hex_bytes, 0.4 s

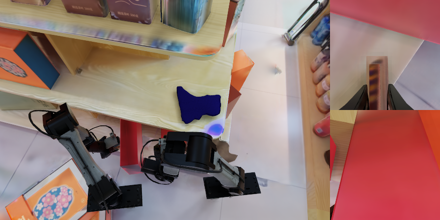R -7 920 309, 3 53 85, 100 -5 0, 68. L -298 1089 342, 52 83 21, 40 -2 -92, 21. Camera 1103, -2 88 47, 100 2 0

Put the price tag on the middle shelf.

6AC8B063193075171AB458777FE7027F3800810F42
